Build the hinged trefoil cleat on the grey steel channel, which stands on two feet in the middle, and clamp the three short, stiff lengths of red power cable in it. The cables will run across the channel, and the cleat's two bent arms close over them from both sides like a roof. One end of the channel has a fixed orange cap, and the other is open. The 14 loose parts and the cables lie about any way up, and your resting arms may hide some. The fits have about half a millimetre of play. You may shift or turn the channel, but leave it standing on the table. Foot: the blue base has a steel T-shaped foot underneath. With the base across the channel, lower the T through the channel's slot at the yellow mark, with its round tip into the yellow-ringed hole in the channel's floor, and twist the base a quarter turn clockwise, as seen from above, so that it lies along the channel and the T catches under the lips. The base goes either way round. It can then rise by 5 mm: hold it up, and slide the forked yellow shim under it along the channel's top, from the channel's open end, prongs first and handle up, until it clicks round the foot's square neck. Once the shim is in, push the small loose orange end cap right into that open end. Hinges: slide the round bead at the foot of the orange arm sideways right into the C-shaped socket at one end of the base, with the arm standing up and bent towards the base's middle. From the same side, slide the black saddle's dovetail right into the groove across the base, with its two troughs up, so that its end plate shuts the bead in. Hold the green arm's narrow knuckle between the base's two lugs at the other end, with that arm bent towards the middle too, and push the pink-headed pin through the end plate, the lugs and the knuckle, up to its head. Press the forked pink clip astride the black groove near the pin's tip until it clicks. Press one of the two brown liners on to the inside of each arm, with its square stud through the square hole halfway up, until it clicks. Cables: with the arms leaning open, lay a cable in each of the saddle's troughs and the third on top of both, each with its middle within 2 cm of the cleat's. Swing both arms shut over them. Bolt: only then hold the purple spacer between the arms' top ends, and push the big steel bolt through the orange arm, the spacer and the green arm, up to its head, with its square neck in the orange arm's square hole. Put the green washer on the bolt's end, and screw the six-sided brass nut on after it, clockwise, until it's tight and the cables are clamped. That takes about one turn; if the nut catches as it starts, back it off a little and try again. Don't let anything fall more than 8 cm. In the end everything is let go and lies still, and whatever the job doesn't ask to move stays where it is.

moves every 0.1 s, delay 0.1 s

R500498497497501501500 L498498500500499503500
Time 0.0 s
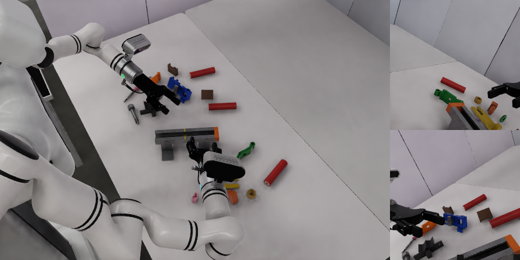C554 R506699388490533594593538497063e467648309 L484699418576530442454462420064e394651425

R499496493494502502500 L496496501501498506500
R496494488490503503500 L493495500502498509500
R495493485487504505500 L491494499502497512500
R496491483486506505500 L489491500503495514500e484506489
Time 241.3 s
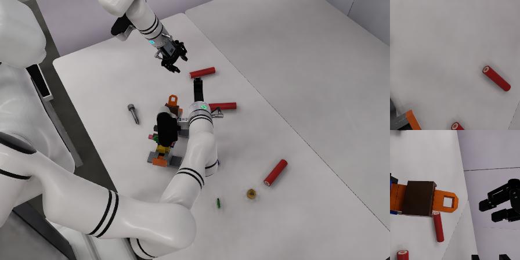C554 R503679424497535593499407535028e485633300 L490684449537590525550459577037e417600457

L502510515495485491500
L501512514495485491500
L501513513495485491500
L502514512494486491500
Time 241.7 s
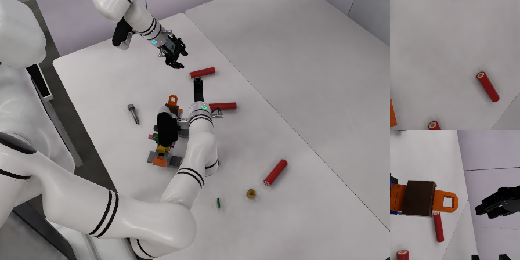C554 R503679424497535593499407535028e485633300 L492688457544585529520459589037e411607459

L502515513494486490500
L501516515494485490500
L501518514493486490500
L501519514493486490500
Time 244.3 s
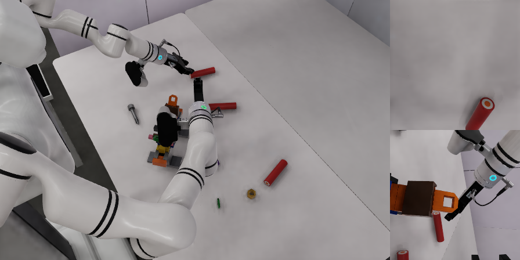C554 R503679424497535593499407535028e485633300 L496715477561570537453494588037e398634450

L510521504499502498500
L511519502499503498500
L509515501
L509511500
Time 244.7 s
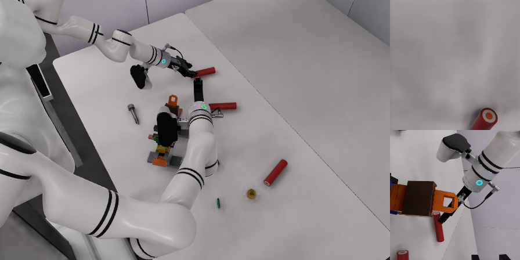C554 R503679424497535593499407535028e485633300 L500722480563569536455495589037e402636446

L509508500
L509507499
L507506498
L506504497
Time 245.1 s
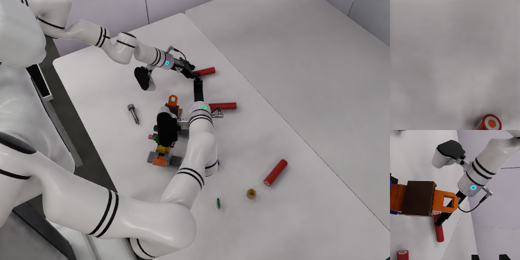C554 R503679424497535593499407535028e485633300 L503726482564568536455495589037e409636441

L505504498500501499491
L505505499500501499491e513501485
L505506498500500500495
L505503497499500500493
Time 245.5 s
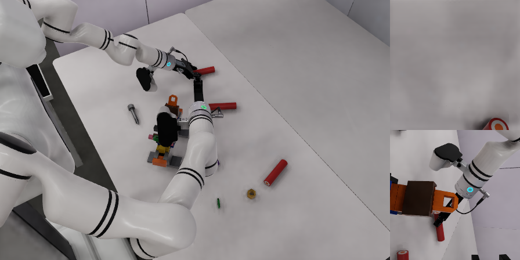C554 R503679424497535593499407535028e485633300 L504728483564568536455495589029e413636437

L505501495499501500494
L502501498499500500485
L502501498500500500487
L502501498500501500489
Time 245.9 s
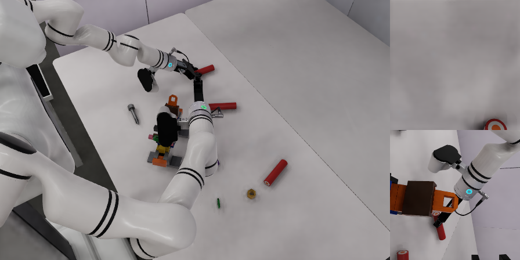C554 R503679424497535593499407535028e485633300 L505728483564568536455495589023e416635435

L502501497499501500489
L501501498499500500489
hold
hold
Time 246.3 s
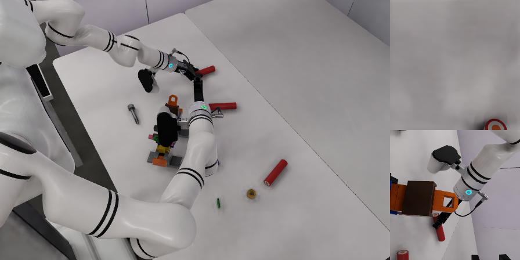C554 R503679424497535593499407535028e485633300 L505728482565568535456495590023e416635434

hold
hold
hold
hold
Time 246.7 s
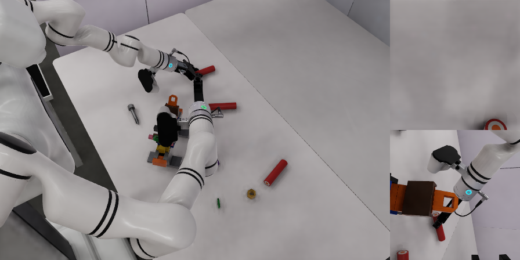C554 R503679424497535593499407535028e485633300 L505728482565568535456495590023e415635436

L500492500
L500483500
L498470502
L495465502501501500490
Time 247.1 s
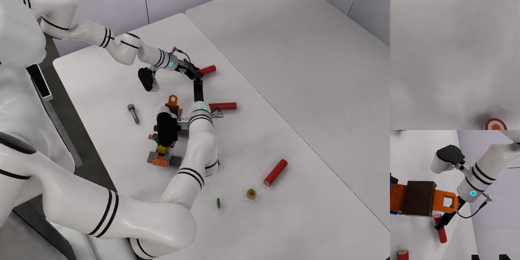C554 R503679424497535593499407535028e485633300 L505722480564569535456496590023e410634443

L497473502
L495475499501501500490
L495470491500503501490
L496466487500504500490
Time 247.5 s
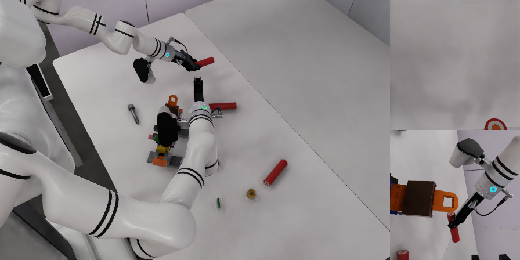C554 R503679424497535593499407535028e485633300 L504711476565569532459496591023e402630452

L493467489501504500490e484488517
L492469484500504500490
L492470483500504501490
L495481490500503500490
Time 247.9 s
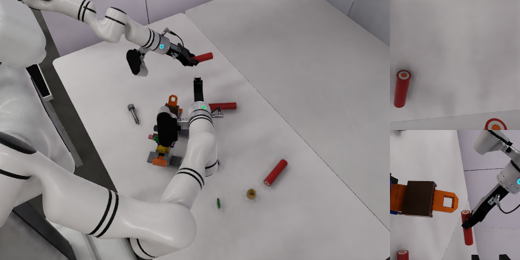C554 R503679424497535593499407535028e485633300 L500699469566570528464496593023e397624459

L495481489501504500490
L492477481500505501490
L493473476500506500490
L496482487501504500490
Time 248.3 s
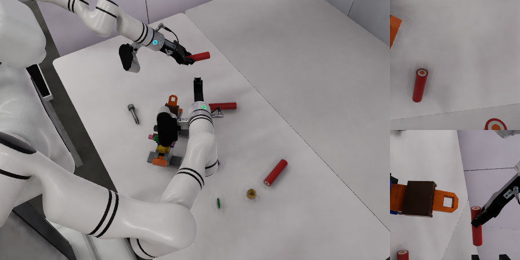C554 R503679424497535593499407535028e485633300 L498692463567570525469496595023e395620462

L495484485500504500490
L491481477500506500490
L491478471500508500490
L494486485500504500490
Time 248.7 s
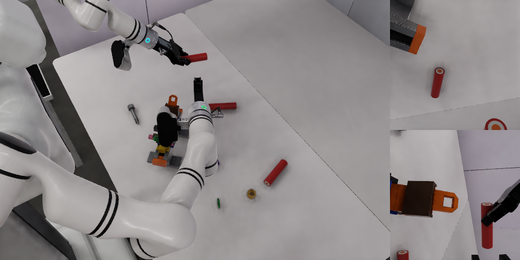C554 R503679424497535593499407535028e485633300 L495685454568571520476496597023e393616464

R500494500 L494488483500504500490
R500489500 L491486474500506500490
R501486500 L490484467500508500490
R502491499 L494490481500505500490
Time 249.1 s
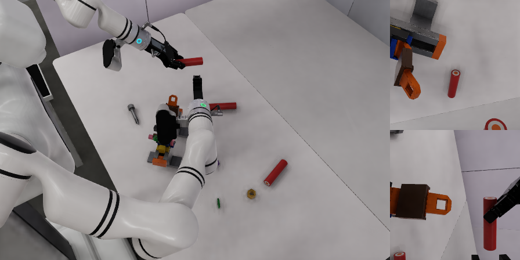C554 R502676425497535594500406535028e487631299 L490679443569571513485496599023e392614465

R502486499 L494494480500505499490e497503499
R502478500 L490494472500507499490e497506498
R502472501 L488494464499509500490
R503483500 L493496479500505500490
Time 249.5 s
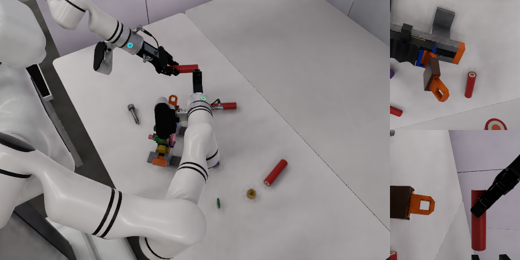C554 R502669425497535593500407535028e490626297 L487677435570571508492497600023e392615465

R503489499 L493500478500505500490
R501491499 L490503469500507499490
R501489500e503494499 L488504462499509499490
R501493500e501498499 L493502478499505500490
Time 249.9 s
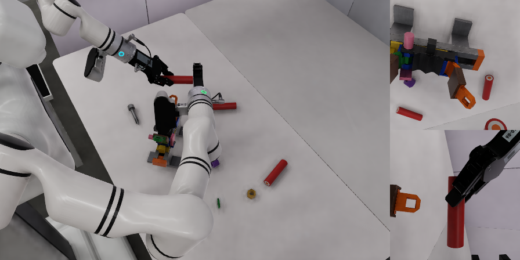C554 R502664424497535593500407535028e492622296 L483678422570571501502497600023e392618464

R501509500 L494507480500505500490
R500523500 L491513473500507499490
R498531499 L489516466499508499490e492526488
R497519500 L494508479499504499490e493519491
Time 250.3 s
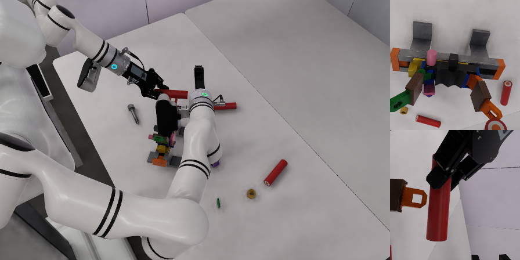C554 R503669425498535593498407535028e490626297 L480682415570571496509496600023e392622462

R498516500 L494513482498503500490
R500516500 L494518481499504499490
R498519499 L493520481499504500490
R497515500 L496515485499503500490
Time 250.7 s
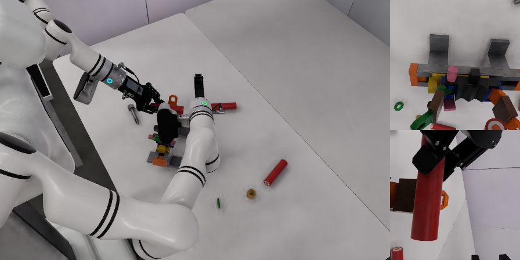C554 R503676424498536593498407536028e486632299 L477689407570571492514498599023e389629458

R498508500 L498512490500502499490e486518488
R499502500 L499511493e484518487
L498510494498500500490
L499507495
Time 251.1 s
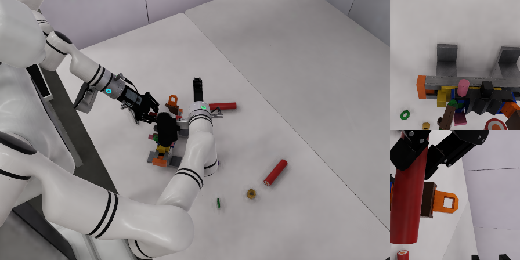C554 R503679425497536593499407536028e484634300 L476694404571570490516498599023e384636453

L499506497
L499506496499501500490
L499506496
L500506497e487512486
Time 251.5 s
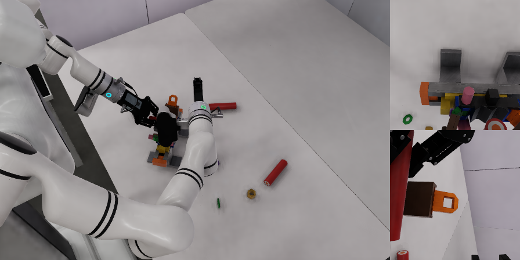C554 R503679425497535593499407535028e484634300 L476698403570570489517498598023e380640450

L500504497e485514484
L499502496
L500499497
hold
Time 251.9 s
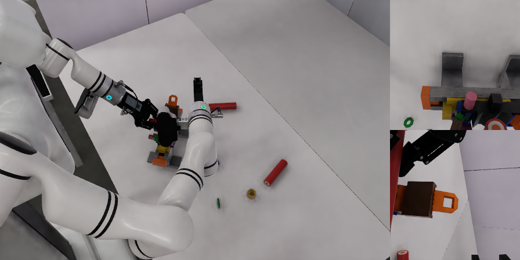C554 R503679424497535593499407535028e484634299 L475699402570570489518498598023e376643446

hold
R503500495 L502505499503505497490
R506500490 L503511498505509495490
R510501484 L500514500503505497490e479511481
R513501480 L499510500501502498490e484510482
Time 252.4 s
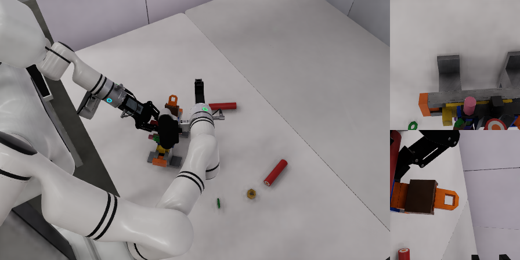C554 R504678421497535594499406535028e484634297 L476702402573567486527491596023e373644444

R514502478 L499506498499500500514
R513502479 L500503499499500500507
R507502487 Le495504491
R503501495 Le495504492
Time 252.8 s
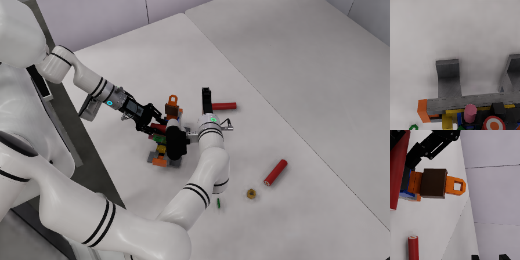C554 R509679414497535594499406535028e483634294 L476703402573567485527491596031e370646440

L498501499
hold
L497498502e492505488
L494495501e488506485
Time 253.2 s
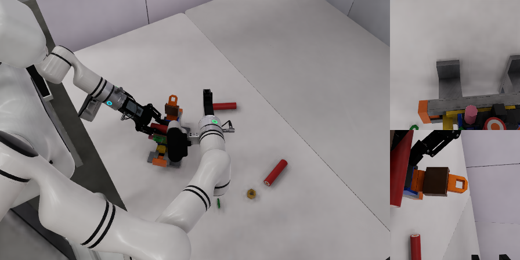C554 R509679414498535593499406535028e483634293 L476704402573567485527491596030e368647438

L489488501
L486482502
L493474506500499500500e494500497
L500468509500498501500e505502498
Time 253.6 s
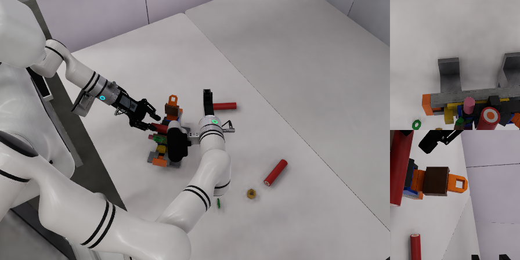C554 R509679414498535593499407535028e483634293 L472698403573567486527491596030e364647437

L503472504
L508475506499498500507
L513473512499497501507
L517469512499498500500
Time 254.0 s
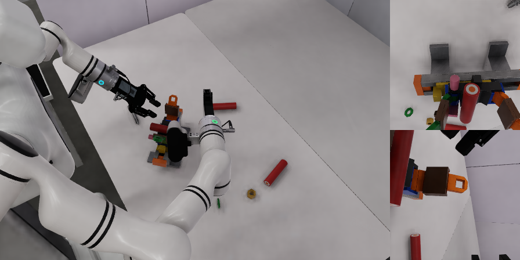C554 R509679414498535593499407535028e483634293 L475685409572568489522493597036e370647439

L510481505
L513489510500498500500
L519489519499495501500e522497505
L524486523499495501500
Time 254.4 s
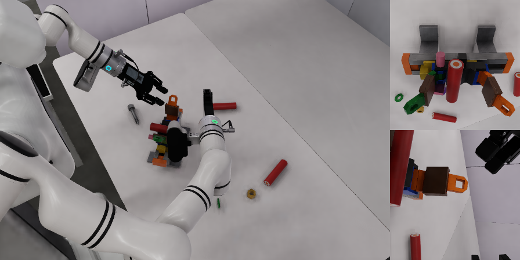C554 R509679414498535593499407535028e483634293 L482678415573568492517494598036e379645442

L524496520498495501500
L524505522499495501500
L524509523498495501500
L515504512
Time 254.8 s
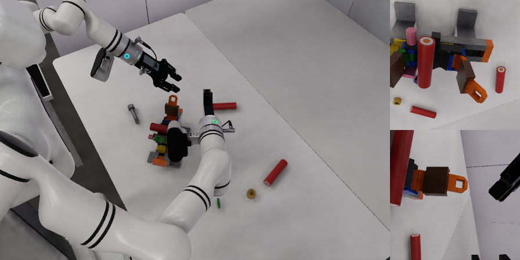C554 R509679414498535593499407535028e483634293 L492679425572570496508497600036e387643444

L512510510499497500500
L516519515499496501500
L519523518499496501500
L513513510
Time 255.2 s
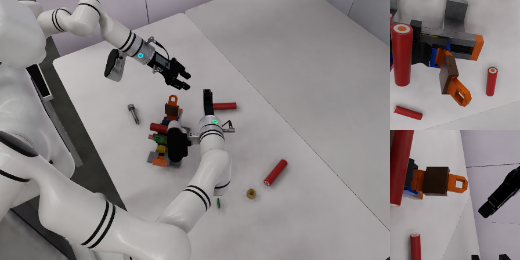C554 R509679414498535593499407535028e483634293 L498685431571570499503498600036e390643443

L510517508499498500500
L513525511498497500500
L513530513498496501500
L509518506
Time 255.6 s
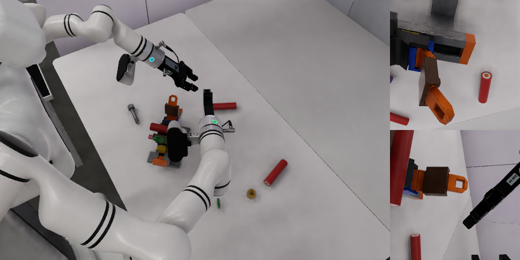C554 R509679414498535593499407535028e483634293 L503695436571571502498499600036e392644441

L507520504
L509525506499499499500
L506528506
L506521502499499500500e506498500
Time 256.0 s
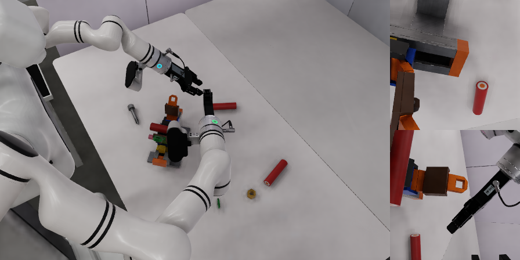C554 R509679414498535593499407535028e483634293 L506704439571570503496500600036e394644440

L504517501e505498501
L503513503
L501512502
L501510498499499500500
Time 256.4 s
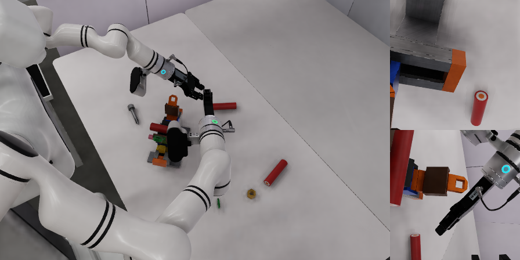C554 R509679414498535593499407535028e483634293 L508710441571571503495500600036e396644439

L501508498
L501508498e502497503
L500508499e503496504
L501506503
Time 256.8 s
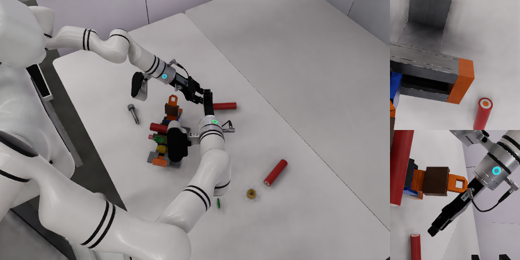C554 R509679414498535593499407535028e483634293 L508713440571571503494501600036e397644439

L500505502
L500503500
hold
hold
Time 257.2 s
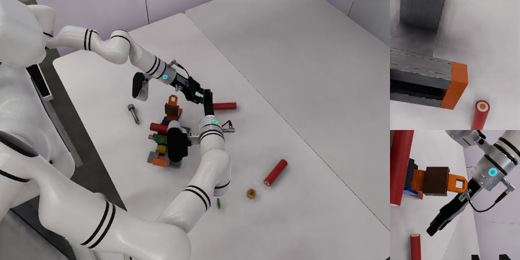C554 R509679414498535593499407535028e483634293 L508714441571570504494501600036e397643440

hold
L499501498
hold
hold
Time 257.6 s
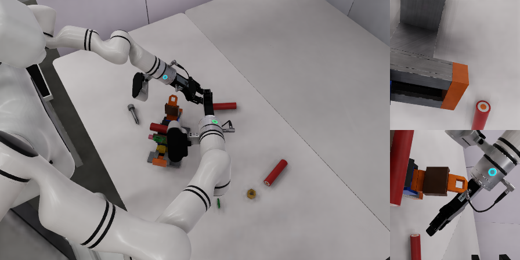C554 R509679414498535593499407535028e483634293 L508714441571571503495501600036e398643439

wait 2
L504508500
L508516501500501499500
L511520500
L512518500500501499500
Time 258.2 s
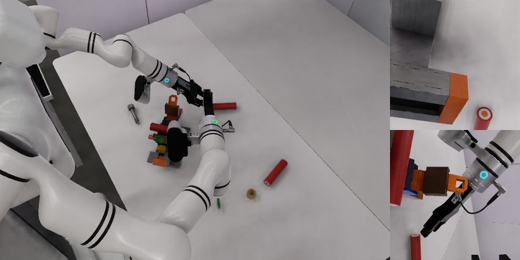C554 R509679414498535593499407535028e483634293 L510720441571570503495501600036e401643438

L511514498
L510510500
L509507499
L509505499
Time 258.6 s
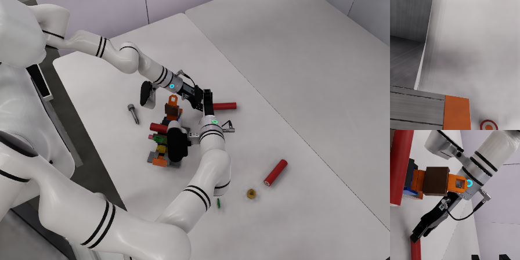C554 R509679414498535593499407535028e483634293 L514725441572570502496501600036e408640436

L507504499e516490499
L506502500e512492500
L507500505500500498492
L506502503500500499492
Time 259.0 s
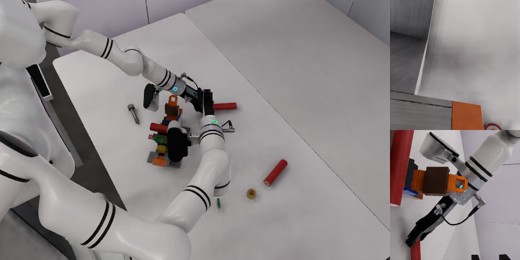C554 R509679414498535593499407535028e483634293 L516727441572569502497499600034e413638434

L505504499498499500495
L504503498498499500493
L502504497498499500494
L501502497498500500485
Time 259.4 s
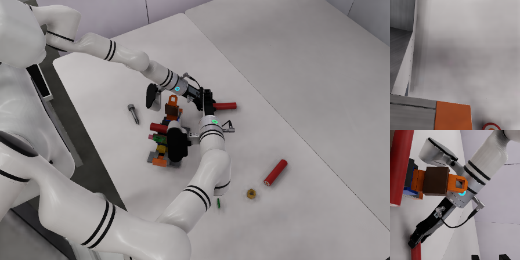C554 R509679414498535593499407535028e483634293 L518728442572569503497499600025e416638431

L501501497498500500487
L500501499499500500489
L500501499500500500489
L500501499500500500489
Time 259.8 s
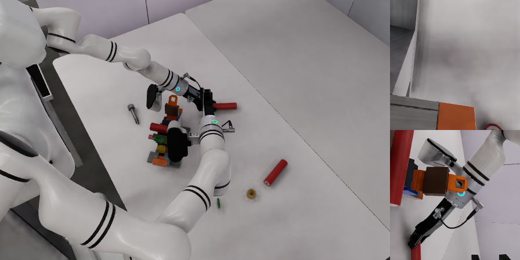C554 R509679414498535593499407535028e483634293 L518728441573569502497501600023e417638429

hold
hold
hold
hold
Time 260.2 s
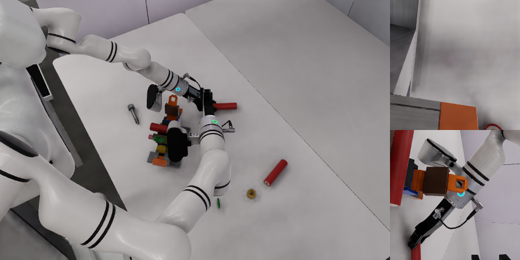C554 R509679414498535593499407535028e483634293 L518728441573569502496501600023e416638429

L501493501
L499491500
L499484505503501500490
L499469506
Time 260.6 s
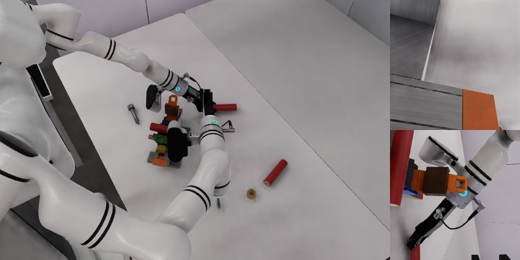C554 R509679414498535593499407535028e483634293 L517726439572570501495504600023e413637435

L500454504503502499490
L495441505503502499490e469497532
L492438508503503498490
L486444500500503500490
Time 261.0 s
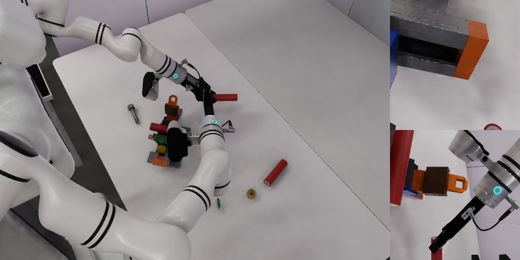C554 R509679414498535593499407535028e483634293 L516709437572570499498504600023e406635444

L485444496499503500490
L483445493498503499490
L480447491497504500490
L476451488496505500490
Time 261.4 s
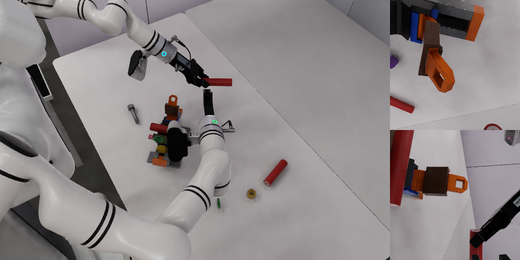C554 R509679414498535593499407535028e483634293 L508684433571570492503509600023e398628456

L473452485495505500490
L472466484495505501490
L474477485496506500490
L474483485496505500490
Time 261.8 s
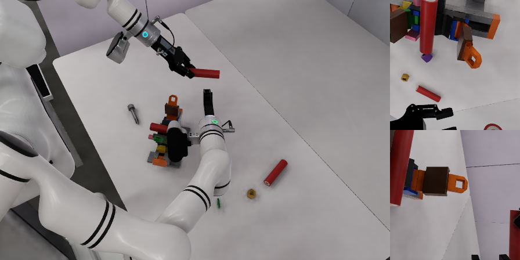C554 R509679414498535593499407535028e483634293 L498671426569570482510516598023e393621462

L484489493498503500490
L483500491497503500490
L477506485496505500490e479510498
L472508480494506501490e476511497
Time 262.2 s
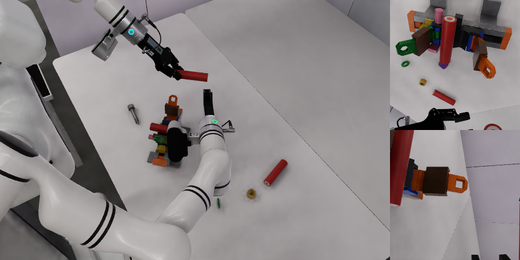C554 R509679414498535593499407535028e483634293 L488669420567569473517521596023e385621463

L477515483494504501490
L481523486496503500490
L482527486496503500490
L490515491497502500490
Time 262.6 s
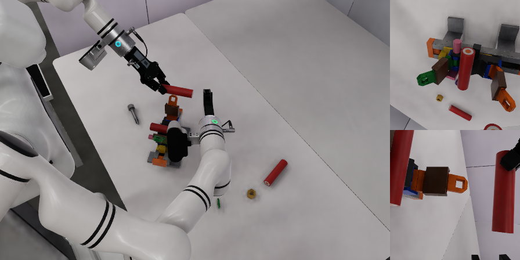C554 R509679414498535593499407535028e483634293 L479678413564568465523527593023e377626461

L494518495497501500490
L494523495
L492526495497500500490
L496519496
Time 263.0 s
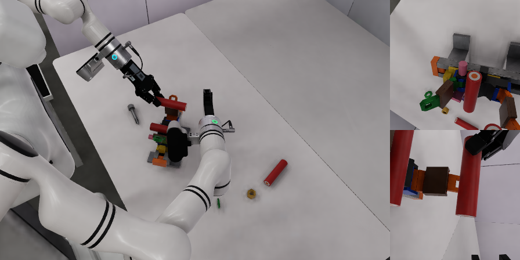C554 R509679414498535593499407535028e483634293 L475688411563567461525529592023e372630458

L498515497
L499512498
L500509499499501500490
L501507500
